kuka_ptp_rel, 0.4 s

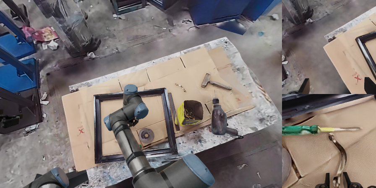R joints -47 -133 -77 -86 111 216, 470 1 16, -55 -1 -84, -2 100 0, 25. L joints -45 -54 -110 -86 71 42, 374 445 414, 46 0 -89, -1 -100 0, 87. Camera 352 -117 1098, 32 7 -95, 22 -98 0

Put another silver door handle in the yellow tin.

R: PTP_REL {A1 0.01, A2 0.00, A3 -0.06, A4 0.05, A5 0.00, A6 0.02}
R: GRIP(0.0)
